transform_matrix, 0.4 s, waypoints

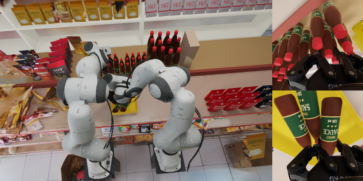R 443 62 51, 16 -18 -97, 73 69 0, 44. L 692 144 173, 36 -24 -90, 57 82 1, 38. Camera -161 -16 1234, 47 -3 -88, -8 -100 -1
right matrix: -0.666 0.727 0.164 0.443 0.705 0.686 -0.179 0.062 -0.243 -0.003 -0.970 0.051; gripper: 0.044
left matrix: -0.742 0.566 0.359 0.692 0.514 0.825 -0.236 0.144 -0.430 0.009 -0.903 0.173; gripper: 0.038

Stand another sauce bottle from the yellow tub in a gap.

right matrix: -0.666 0.727 0.164 0.440 0.705 0.686 -0.179 0.060 -0.243 -0.003 -0.970 0.091; gripper: 0.004
left matrix: -0.742 0.566 0.360 0.692 0.514 0.825 -0.237 0.143 -0.431 0.009 -0.902 0.193; gripper: 0.045
